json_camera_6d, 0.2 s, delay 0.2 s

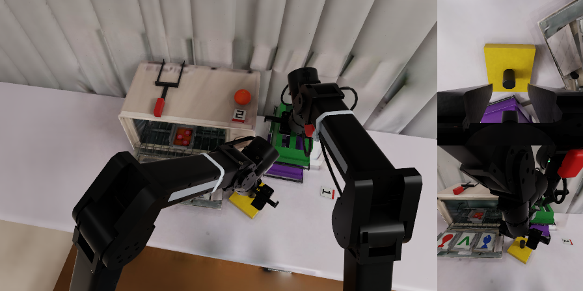R 206 -37 797, 8 21 98, -98 -18 12, 16. L 80 120 770, 20 31 93, -77 -53 35, 50. Camera 793, 0 -53 -84
{"right": {"position": [0.206, -0.037, 0.797], "rotation": [-0.195, 0.963, -0.186, -0.977, -0.175, 0.119], "gripper": 0.016}, "left": {"position": [0.080, 0.120, 0.770], "rotation": [-0.602, 0.788, -0.132, -0.772, -0.532, 0.348], "gripper": 0.050}}

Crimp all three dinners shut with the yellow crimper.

{"right": {"position": [0.206, -0.037, 0.797], "rotation": [-0.195, 0.963, -0.188, -0.977, -0.175, 0.119], "gripper": 0.000}, "left": {"position": [0.086, 0.121, 0.777], "rotation": [-0.606, 0.785, -0.132, -0.769, -0.535, 0.349], "gripper": 0.050}}
